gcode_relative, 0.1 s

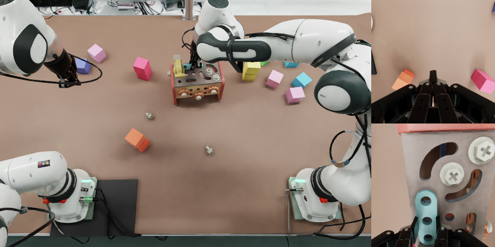R 526 -1 168, -1 21 -98, -99 -11 -2, 30. L 330 422 341, 0 0 -100, 100 1 0, 1. Camera -87 27 1040, 35 0 -94, 0 -100 0

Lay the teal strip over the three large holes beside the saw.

T1 G91 G1 X0.0 Y0.0 Z0.0 A0.0 B0.0 C0.0 S50.5
T2 G91 G1 X0.0 Y0.0 Z0.0 A0.0 B0.0 C0.0 S0.0
